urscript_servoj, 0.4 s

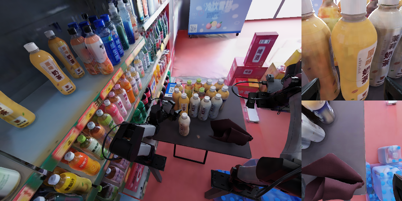R joints -12 78 99 -84 -7 -12, 281 -269 307, 47 2 -88, 3 -100 -1, 98. L joints -6 69 12 45 26 5, 319 120 146, 82 -54 -19, -55 -84 1, 70. Camera -182 33 799, 60 31 -74, 30 -94 -15
servoj([-0.2143, 1.3648, 1.7314, -1.4632, -0.1211, -0.2109]) # right
rq_move(0) # right
servoj([-0.1084, 1.2077, 0.2092, 0.7906, 0.4603, 0.0899]) # left
rq_move(73) # left

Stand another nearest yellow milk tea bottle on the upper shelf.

servoj([-0.1853, 1.5979, 0.2471, 1.1624, 0.3885, 0.0679]) # left
rq_move(87) # left
